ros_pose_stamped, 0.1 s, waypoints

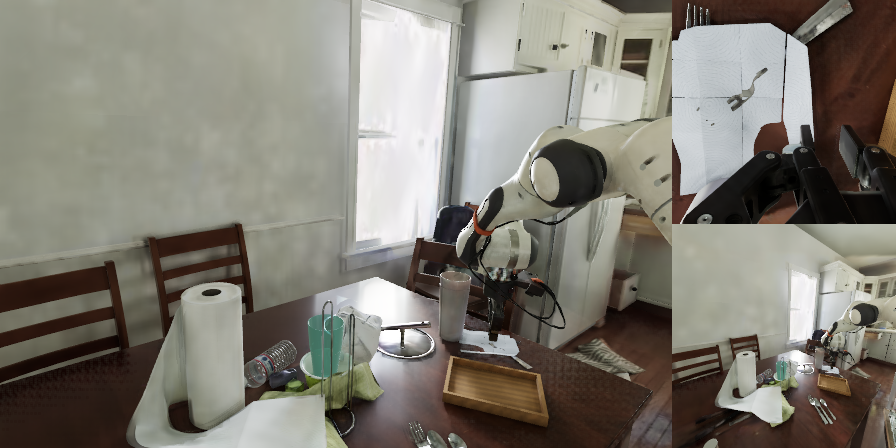R 448 -499 72, -1 2 -100, -38 93 3, 23. Camera 174 563 605, 60 -77 -22, -78 -62 2
pose: {position: {x: 0.4483, y: -0.4994, z: 0.0718}, orientation: {x: 0.192, y: -0.981, z: -0.013, w: 0.002}}
gripper: {position: 0.0232}

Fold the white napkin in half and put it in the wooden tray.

pose: {position: {x: 0.4547, y: -0.5093, z: 0.0525}, orientation: {x: 0.194, y: -0.981, z: -0.001, w: -0.002}}
gripper: {position: 0.0243}
